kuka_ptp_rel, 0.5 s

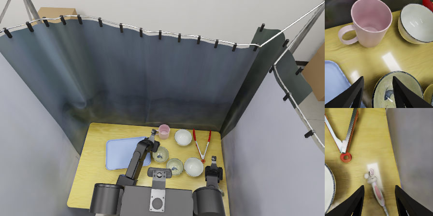R joints 19 13 -10 -122 2 -2 68, 290 -341 104, 57 -30 -76, -14 -95 28, 45. L joints 10 0 -16 100 16 -4 -71, 434 43 111, 52 -41 -75, -42 -89 19, 43. Camera -137 -8 1357, 57 2 -82, 7 -100 2

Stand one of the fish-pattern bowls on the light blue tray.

R: GRIP(44.5)
L: PTP_REL {A1 -5.58, A2 -3.60, A3 -0.54, A4 0.39, A5 1.00, A6 -0.56, A7 5.50}
L: GRIP(37.1)
